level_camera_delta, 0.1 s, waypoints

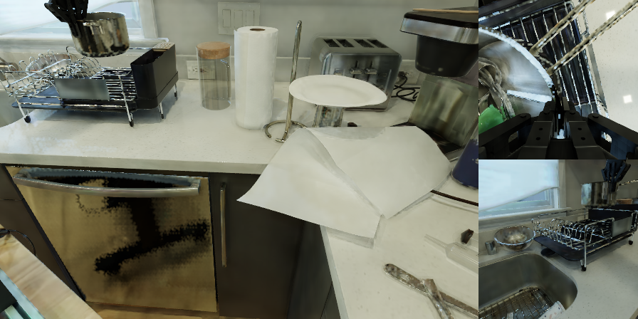R -454 152 863, 2 100 6, -35 7 -93, 5. Camera 423, 0 57 82, 100 0 0

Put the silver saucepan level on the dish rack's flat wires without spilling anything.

R507566491500500500495
